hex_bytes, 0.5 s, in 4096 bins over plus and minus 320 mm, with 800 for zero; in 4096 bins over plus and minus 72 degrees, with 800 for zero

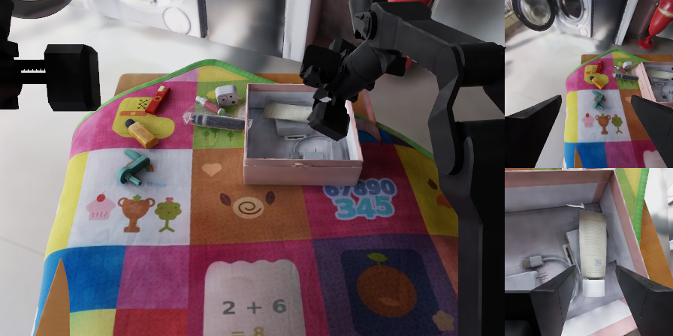R 119 506 559, -40 87 30, 27 -20 94, 48. L -242 293 362, 0 66 75, 100 0 0, 86. Camera 572, 0 78 63, 100 0 0

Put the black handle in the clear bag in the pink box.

83F81A789800800800997800800800800800800000
